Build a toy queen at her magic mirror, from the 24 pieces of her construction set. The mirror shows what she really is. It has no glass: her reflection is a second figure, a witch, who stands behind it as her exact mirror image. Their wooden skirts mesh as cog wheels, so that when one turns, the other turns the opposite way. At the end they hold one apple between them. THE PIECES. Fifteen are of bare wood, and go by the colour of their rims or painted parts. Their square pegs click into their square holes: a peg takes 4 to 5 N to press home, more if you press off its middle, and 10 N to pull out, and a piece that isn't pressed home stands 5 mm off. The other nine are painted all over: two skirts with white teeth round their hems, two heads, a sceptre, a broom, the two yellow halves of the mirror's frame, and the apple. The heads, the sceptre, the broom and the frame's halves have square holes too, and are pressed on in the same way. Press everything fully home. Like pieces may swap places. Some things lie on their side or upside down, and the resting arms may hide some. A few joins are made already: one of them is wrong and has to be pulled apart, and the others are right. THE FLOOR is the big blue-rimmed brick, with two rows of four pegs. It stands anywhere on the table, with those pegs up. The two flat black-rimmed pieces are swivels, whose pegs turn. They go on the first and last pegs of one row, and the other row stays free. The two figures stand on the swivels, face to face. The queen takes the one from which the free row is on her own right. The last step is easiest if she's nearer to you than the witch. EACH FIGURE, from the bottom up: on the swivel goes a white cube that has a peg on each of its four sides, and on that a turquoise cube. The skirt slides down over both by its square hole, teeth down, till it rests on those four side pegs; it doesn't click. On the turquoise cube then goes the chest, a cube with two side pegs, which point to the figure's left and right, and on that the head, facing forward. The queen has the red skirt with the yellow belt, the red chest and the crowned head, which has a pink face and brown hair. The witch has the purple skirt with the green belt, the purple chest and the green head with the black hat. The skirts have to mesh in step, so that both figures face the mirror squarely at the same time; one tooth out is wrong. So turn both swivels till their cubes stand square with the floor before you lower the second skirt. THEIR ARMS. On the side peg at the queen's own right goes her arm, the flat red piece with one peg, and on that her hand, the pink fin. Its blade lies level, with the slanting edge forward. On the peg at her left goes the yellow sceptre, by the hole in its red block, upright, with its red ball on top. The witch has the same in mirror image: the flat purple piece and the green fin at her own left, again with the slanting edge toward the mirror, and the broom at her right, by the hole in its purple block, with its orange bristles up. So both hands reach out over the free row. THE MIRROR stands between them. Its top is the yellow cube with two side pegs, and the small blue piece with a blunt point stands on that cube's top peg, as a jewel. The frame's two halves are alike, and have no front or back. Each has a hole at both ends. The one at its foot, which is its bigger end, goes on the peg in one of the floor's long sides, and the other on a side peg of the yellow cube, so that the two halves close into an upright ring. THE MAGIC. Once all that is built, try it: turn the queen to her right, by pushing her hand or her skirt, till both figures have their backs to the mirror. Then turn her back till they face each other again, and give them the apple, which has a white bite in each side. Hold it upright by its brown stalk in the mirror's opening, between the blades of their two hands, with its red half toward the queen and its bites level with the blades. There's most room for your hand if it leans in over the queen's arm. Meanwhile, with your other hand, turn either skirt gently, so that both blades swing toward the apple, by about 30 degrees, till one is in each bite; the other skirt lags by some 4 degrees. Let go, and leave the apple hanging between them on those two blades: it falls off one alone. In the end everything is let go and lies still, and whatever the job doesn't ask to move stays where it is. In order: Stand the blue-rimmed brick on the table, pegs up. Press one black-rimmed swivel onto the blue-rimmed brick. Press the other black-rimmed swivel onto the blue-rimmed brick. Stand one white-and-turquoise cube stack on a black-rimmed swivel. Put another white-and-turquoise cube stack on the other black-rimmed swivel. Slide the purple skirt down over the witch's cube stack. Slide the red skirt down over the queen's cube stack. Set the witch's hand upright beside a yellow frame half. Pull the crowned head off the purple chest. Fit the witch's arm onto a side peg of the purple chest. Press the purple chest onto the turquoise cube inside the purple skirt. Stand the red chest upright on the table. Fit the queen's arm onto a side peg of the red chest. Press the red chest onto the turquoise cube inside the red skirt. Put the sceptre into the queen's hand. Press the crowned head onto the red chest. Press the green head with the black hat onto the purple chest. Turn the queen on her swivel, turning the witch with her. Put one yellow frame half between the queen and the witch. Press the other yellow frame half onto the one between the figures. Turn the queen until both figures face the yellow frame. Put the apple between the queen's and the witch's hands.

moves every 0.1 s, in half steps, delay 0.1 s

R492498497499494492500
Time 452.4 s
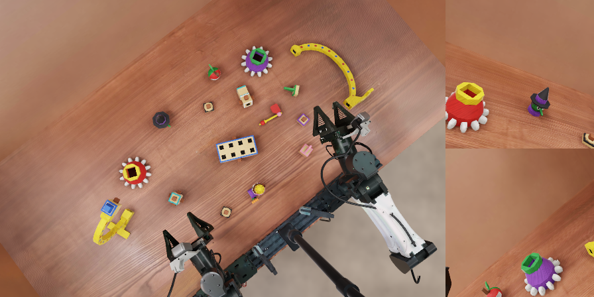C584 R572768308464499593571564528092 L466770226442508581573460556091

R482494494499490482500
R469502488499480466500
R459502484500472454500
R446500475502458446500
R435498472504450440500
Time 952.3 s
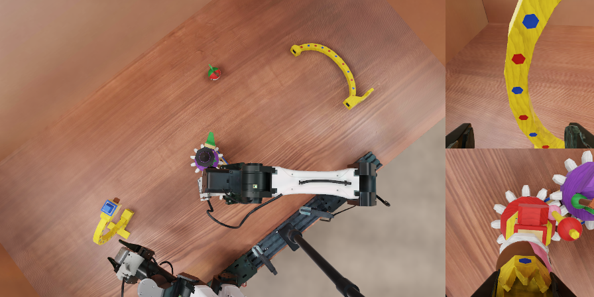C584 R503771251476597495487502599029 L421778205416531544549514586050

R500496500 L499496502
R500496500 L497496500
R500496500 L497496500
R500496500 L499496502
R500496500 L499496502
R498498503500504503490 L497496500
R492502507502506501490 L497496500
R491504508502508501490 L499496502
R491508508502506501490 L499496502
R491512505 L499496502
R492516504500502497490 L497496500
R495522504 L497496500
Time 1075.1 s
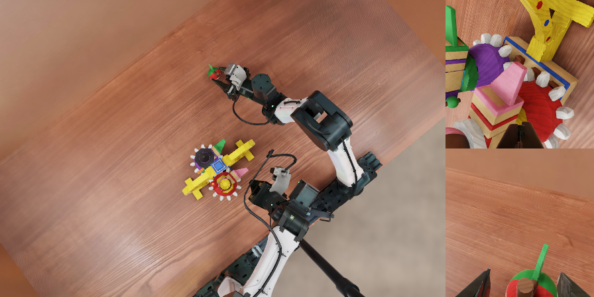C584 R493807341416525548550502587041 L519784253449572546568567471000

R502504501
R500504500
R500504500
R500504500
R501504498
R501504498
R501504498
R500504500
R500504500
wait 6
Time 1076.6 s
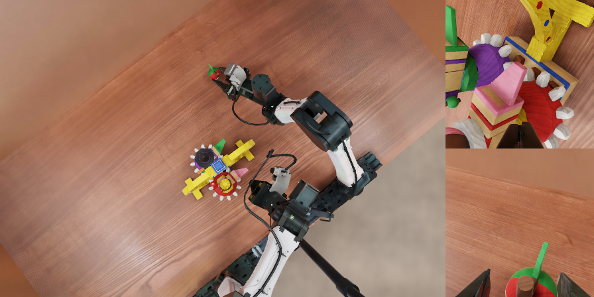C584 R493807341416525548550502587041 L519784253449572546568567471000

R500500500498498499460
R500500500498498499460
R499496502499500502484
R499494502500500503493
R499494502500500503493
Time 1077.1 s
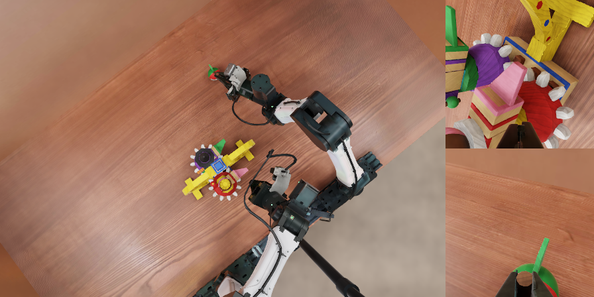C584 R493808341416526548550502587008 L519784253449572546568567471000

R499496502502500501493
R499496502
R499496502
R499496502
R499496502
R499496502
R499496502
R499496502
R499496502
R499496502
R499496502
R499496502
hold
hold
R499496502
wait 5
R499468502502500504493 L492492481501500496500
R499440502505500506493 L484484459503500492500
R510424487505500504493 L471484424501500488500
R522410472503498502493 L457500396496498489500
R548410441500498500493 L450514372491496488500
R567426418496496495493 L446518361489494484500
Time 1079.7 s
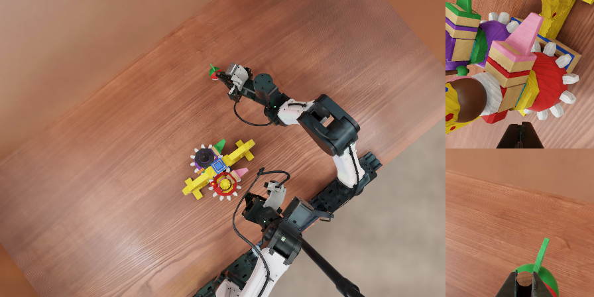C584 R496799338416526548550502587008 L513778238453575548572563471000

R583446393495494491493 L446520364489492481500
R594452383495494491493 L448522371490490480500
R599456376497494490493 L456532397486486476519
R599458376499494492493 L463542421481482472519
R596460380502494491493 L478554460477482464513
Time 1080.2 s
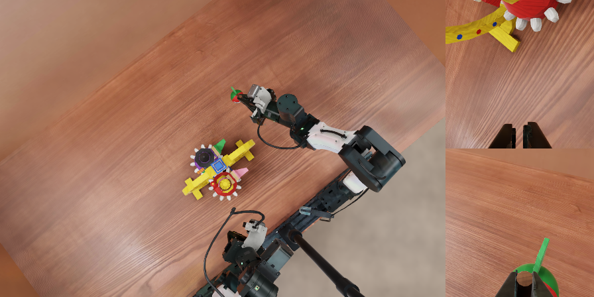C584 R516791313417537543547504588008 L503777214463582543583550474018

R595464384503494490493 L487562485472484458500
R591466393505496491493 L497572513478494447500
R586468399508496493493 L506580528485506441500
R581472406509498495493 L511584539504518437500
R577476411509498495493 L517586546519526436500
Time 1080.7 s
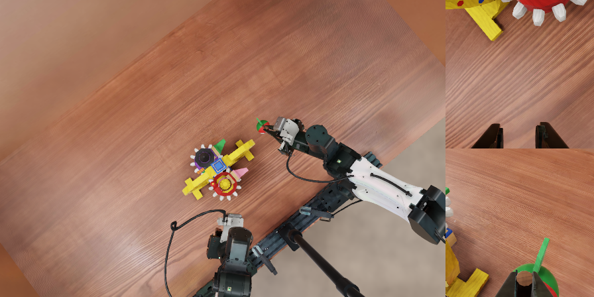C584 R535784288419544538542500591008 L496786220484591539598520494019

R574460418510500500493 L520582549537532445500
R573444422511502506493 L524576547548534454500
R561444438508506509493 L530566533550534468500
R552438456507512513493 L530556523547532478500
R518448481505518514493 L533544510535526484500
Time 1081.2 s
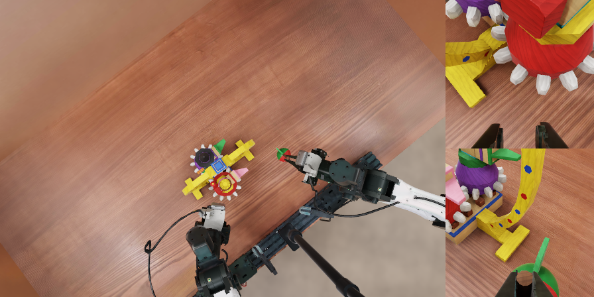C584 R547779267417546531531493595008 L493798234506572569599502488019

R487456497502524514493 L532540502524522488500
R446458511501530518493 L531532493510516490500
R416462511500528520493 L524526488502512491500
R396462510498526522493 L518526486498508493500
R387464506498522522493 L515528487496508492500
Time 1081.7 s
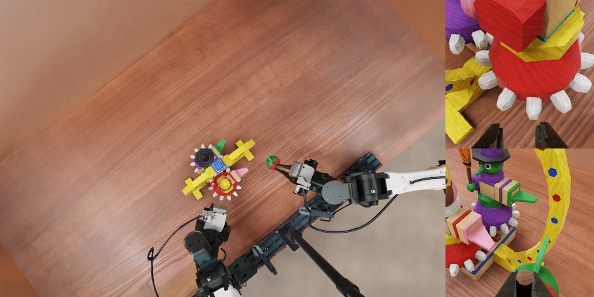C584 R532771264414534538540497592008 L495800235513564576598501482019

R388466507500520520493 L513528487495506494500
R390468511500518520493 L514524488496506495500
R410480518499514514493 L514524488496506495500
R424488522500510510493 L513524490496506495500
R450486525498508509493 L513524490496506495500
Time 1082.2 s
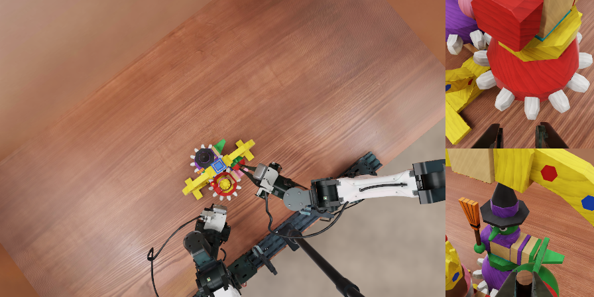C584 R509770264415525546547500588008 L495800235514564576598501482019

R464486523499504507493 L514524488496506495500
R482486516 L514522488498506496500
R490482510 L514522488498506496500
R499492504500498500493 L513524487496506495500
R506504505500498497493 L514524488496506495500
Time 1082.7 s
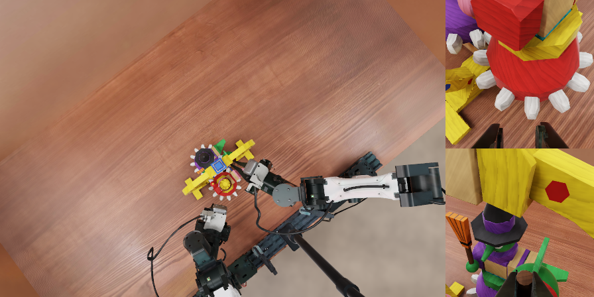C584 R506771266415525547549501587008 L495800235514564576598501482019

R506504505 L514524488496506495500
R505502506 L511522489498506496500
R505502506 L511522489498506496500
R505502506 L511522489498506496500
R505502506 L511522489496504495500
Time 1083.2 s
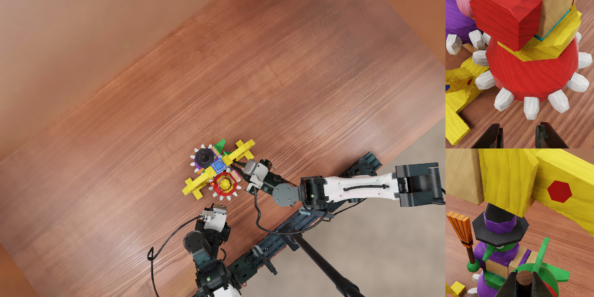C584 R505771266415525547548501587008 L495800235514564576598501481019

R505502506 L511522489496504495500
R508502506 L510520490498504496500
R506500505 L510518490
R506498502 L510518490
R506496502 L509516492
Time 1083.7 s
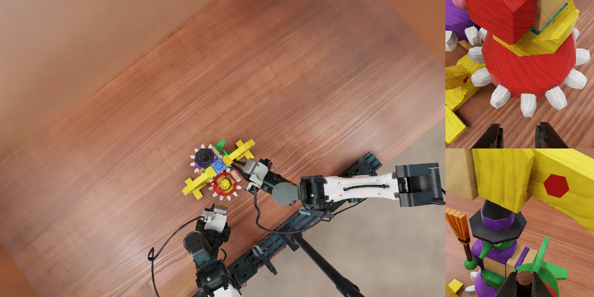C584 R506772267415526547548501588008 L496801235515564576598500481019

R506496502 L509516492
R506496502 L509514492
R506496502 L508514493
R506496502 L508514493
R504498501 L508514493
R502502501 L508514493
R502506501 L508514493
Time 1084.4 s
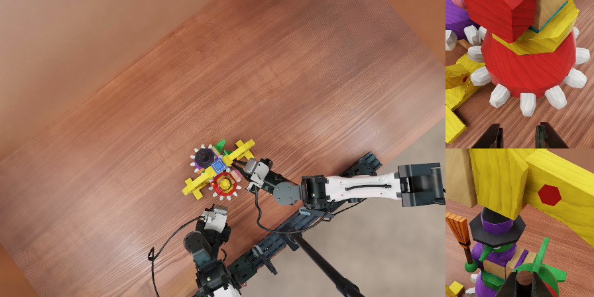C584 R506770267415525547548501588008 L496801235515563576598500481019

R502506501 L509514492
R503506500 L509514492
R503506500 L509514492
R503506500 L509514492
R503506500 L509516492
R503506500 L509516492
R503506500 L509514492
L509514492
L509514492
L509514492
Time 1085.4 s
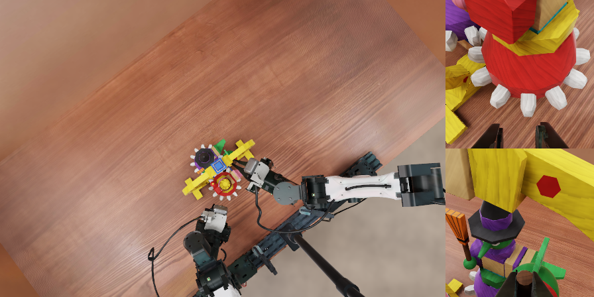C584 R506771267415526547548501588008 L496801235515563576598500481019

L509516492
R500508497 L509524495495502496500
R501518496 L510530500494502495500
R501528496 L515542504491502495500
R500538497501502496493 L519552502489500494500
R497546498502502494493 L516550502489498494500
R497544498 L510546503489496494500
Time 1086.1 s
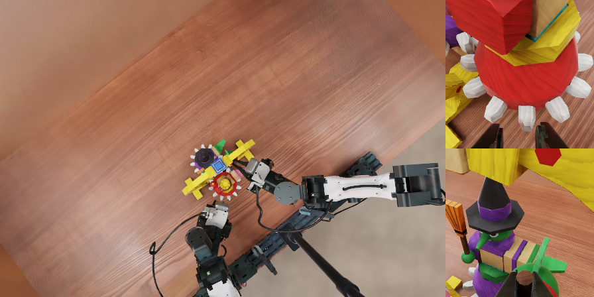C584 R507775267415525547548501587008 L497804238517563576598500478019

R498538496 L508538503491496495500
R501534496 L508536499491496495500
R500522497 L505528494492496497500
R500514497 L505524491492496497500
R497506498 L503516490494498498500
